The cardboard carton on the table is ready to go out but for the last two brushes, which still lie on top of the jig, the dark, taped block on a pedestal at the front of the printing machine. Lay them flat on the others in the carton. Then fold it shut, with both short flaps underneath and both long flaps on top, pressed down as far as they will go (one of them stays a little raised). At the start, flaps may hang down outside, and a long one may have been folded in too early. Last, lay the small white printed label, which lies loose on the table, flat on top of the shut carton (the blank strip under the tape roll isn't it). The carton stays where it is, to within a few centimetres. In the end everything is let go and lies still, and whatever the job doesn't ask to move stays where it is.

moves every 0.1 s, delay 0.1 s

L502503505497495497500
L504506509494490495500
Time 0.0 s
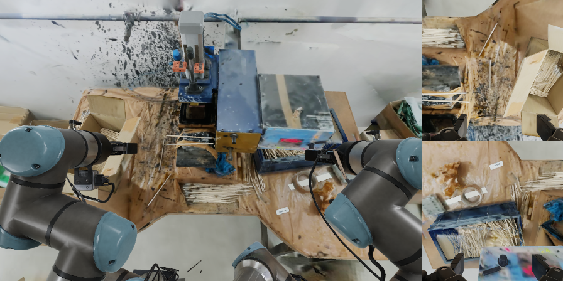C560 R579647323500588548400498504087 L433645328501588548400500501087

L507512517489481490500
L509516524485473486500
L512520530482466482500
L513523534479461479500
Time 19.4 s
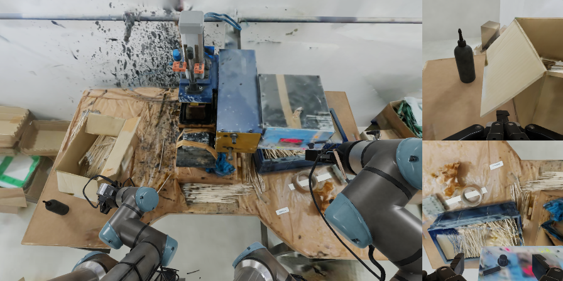C560 R579647323500588548400498504087 L389728317424561520526500597001

L487499501
L493498498
L495492492
L495487486
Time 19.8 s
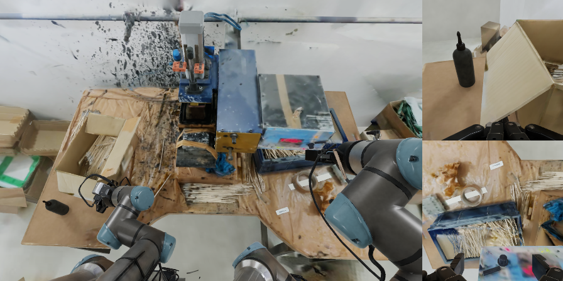C560 R579647323500588548400498504087 L385728318424561520526500597001

L495481483
L494477481
L494466479
L493457477
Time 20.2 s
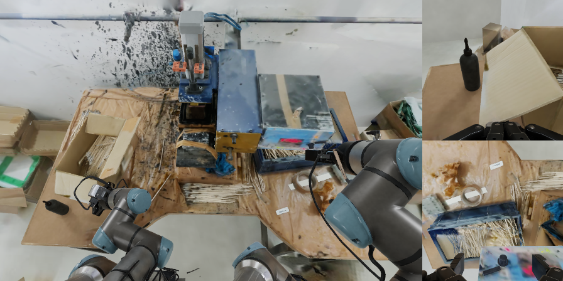C560 R579647323500588548400498504087 L384724314424561520525500597001

L494442482
L495430487
L499425502500501499500
L502424515
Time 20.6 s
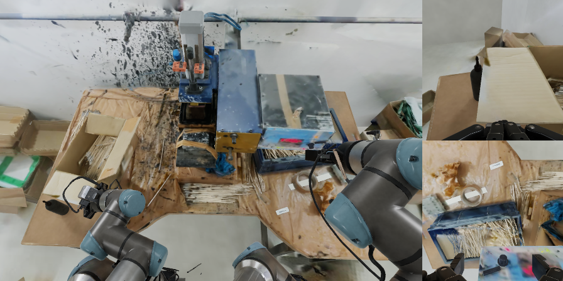C560 R579647323500588548400498504087 L383712310424561520526500597001

L504431533498505497500
L505439547497509496500
L502454561496516493500
L499466570495521491500
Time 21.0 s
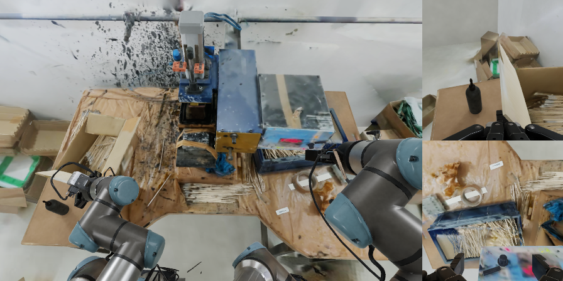C560 R579647323500588548400498504087 L384695316426563522529501596001

L498485575495524490500
L498501578495526490500
L503522571495527490500
L508540563495526490500
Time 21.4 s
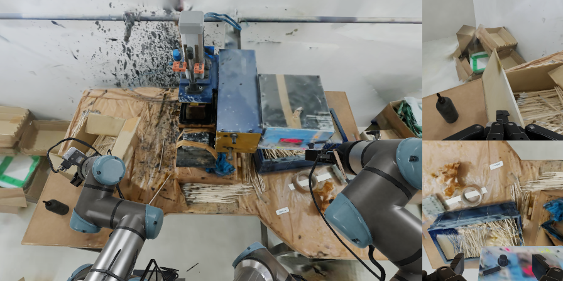C560 R579647323500588548400498504087 L384690331435569530544502590001

L508551547495524491500
L508558534496522492500
L505549519497517493500
L502539509497513495500
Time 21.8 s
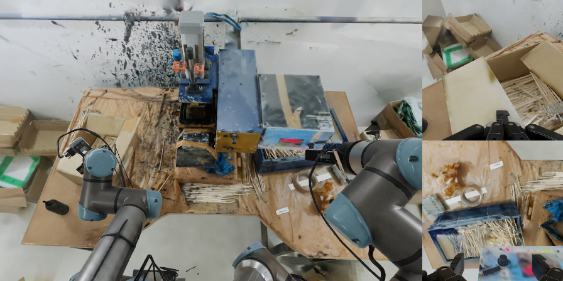C560 R579647323500588548400498504087 L386700345448576540562501579001

L502520502498511497500
L502505498499509498500
L507486490501514500500
L512471483502520500500
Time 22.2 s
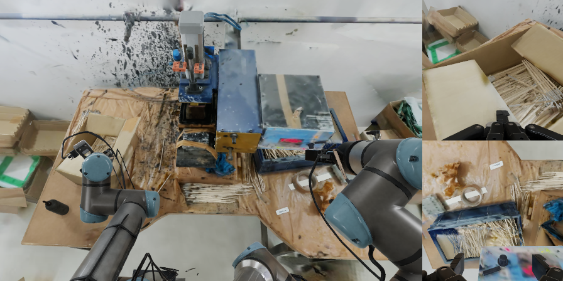C560 R579647323500588548400498504087 L387708347456579544571500571001

L522463470504529501500
L530460460505536501500
L535463452506542502500
L539467448506546502500
